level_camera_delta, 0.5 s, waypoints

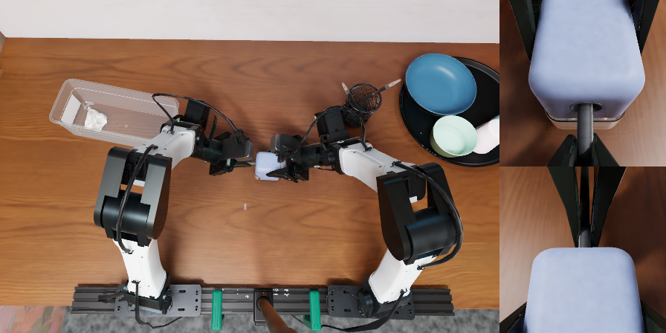R 65 836 300, -82 57 4, 7 2 100, 57. L -2 847 304, 78 62 -6, -7 -2 -100, 8. Camera 895, 1 94 33, 100 -1 0

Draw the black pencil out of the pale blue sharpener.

R500500502499501501459 L492500502501500500492
